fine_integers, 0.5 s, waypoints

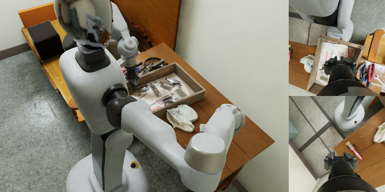R 288 -450 138, -9 -12 -99, 61 78 -16, 39. L 229 128 128, 3 -13 -99, -24 96 -13, 17. Camera -206 -668 1130, 35 55 -76, 85 -53 0
28845,-45007,13796,-10023,-29181,2303,3940,22914,12843,12815,-3761,30949,-2095,1688

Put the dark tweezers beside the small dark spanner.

28861,-44994,13803,-10013,-29173,2296,4000,20823,19776,5378,-4301,31116,-133,1719
